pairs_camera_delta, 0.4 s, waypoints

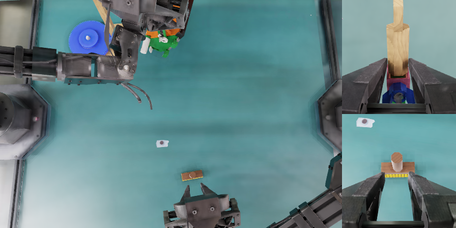R 56 170 671, -10 -53 84, 98 -18 0, 25. L -22 -268 538, 30 -94 17, 95 27 -14, 21. Camera 792, -5 -22 -97

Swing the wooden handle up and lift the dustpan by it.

R: position x=+0 y=+0 z=+0 grip=+1 | L: position x=-4 y=-3 z=+6 rotation rx=+0.7 ry=-4.3 rz=-11.7 grip=-21
